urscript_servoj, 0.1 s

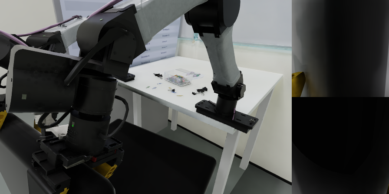R joints 177 128 104 -46 -2 76, -512 -289 75, -35 -2 -94, 92 18 -34, 72. L joints -147 154 143 -36 -6 -74, -555 -67 80, -51 -45 -73, -76 -17 63, 85. Camera -556 -500 330, 62 66 -43, 73 -69 0
servoj([3.0883, 2.2268, 1.8190, -0.8108, -0.0394, 1.3351]) # right
rq_move(61) # right
servoj([-2.5696, 2.6918, 2.4907, -0.6277, -0.1038, -1.2935]) # left
rq_move(25) # left

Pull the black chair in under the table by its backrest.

rq_move(171) # right
servoj([-2.5677, 2.6914, 2.4934, -0.6184, -0.0947, -1.2979]) # left
rq_move(35) # left
